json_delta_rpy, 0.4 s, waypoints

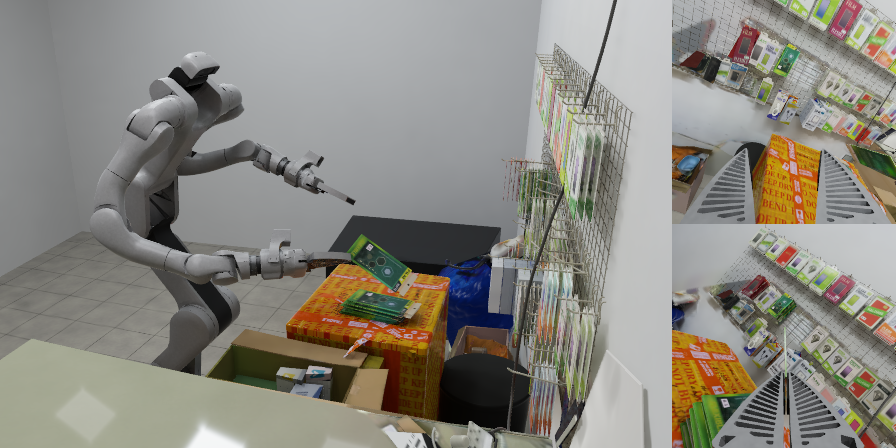R 540 -154 169, 87 49 1, 36 -64 68, 4. L 420 216 215, 94 -12 -32, 3 -90 42, 90. Camera 1057 -1673 855, -32 88 -34, 94 34 0

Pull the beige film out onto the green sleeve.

{"right": {"position": {"x": -2.3, "y": 18.2, "z": 16.7}, "rotation": {"roll": 33.9, "pitch": 16.9, "yaw": 2.3}, "grip": 0.00}, "left": {"position": {"x": 52.6, "y": -28.3, "z": 1.5}, "rotation": {"roll": -17.3, "pitch": 1.4, "yaw": 0.6}, "grip": 0.62}}
